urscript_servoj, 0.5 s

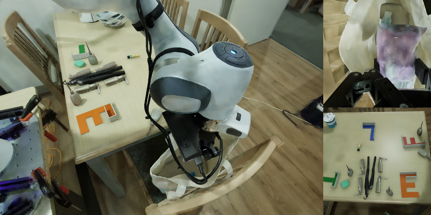R joints -11 40 -15 -107 16 144 -27, 570 -275 82, -1 1 -100, 14 99 1, 55. Camera 353 -426 584, 31 54 -78, 87 -50 0
servoj([-0.1954, 0.6927, -0.2606, -1.8591, 0.2786, 2.5063, -0.4649])
rq_move(95)

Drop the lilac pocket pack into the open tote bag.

servoj([-0.2128, 0.7455, -0.2440, -1.8074, 0.2620, 2.5189, -0.5272])
rq_move(4)
